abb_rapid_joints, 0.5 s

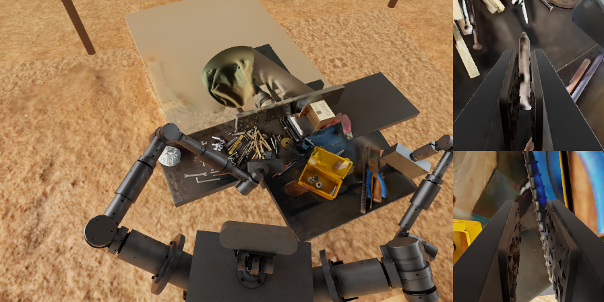R joints 122 -76 -46 -83 29 127 10, 485 -556 142, 11 24 -96, -39 -88 -27, 12. L joints -9 92 15 -84 -41 55 -135, 529 -89 70, 66 -26 -71, -7 -96 28, 5. Camera -171 41 1240, 53 6 -85, 11 -99 0
T_ROB_R: MoveAbsJ [121.8,-75.7,-45.6,-83.4,29.4,126.8,10.1], vmax, fine, tool0;
T_ROB_R: g_MoveTo 12.4;
T_ROB_L: MoveAbsJ [-9.0,92.0,15.0,-84.0,-40.6,54.9,-135.3], vmax, fine, tool0;
T_ROB_L: g_MoveTo 5.2;

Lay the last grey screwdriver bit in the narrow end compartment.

T_ROB_R: MoveAbsJ [121.9,-75.5,-45.6,-83.5,29.3,126.8,10.1], vmax, fine, tool0;
T_ROB_R: g_MoveTo 12.2;
T_ROB_L: MoveAbsJ [-13.2,113.9,12.0,-60.1,-41.4,38.0,-132.3], vmax, fine, tool0;
T_ROB_L: g_MoveTo 0.9;
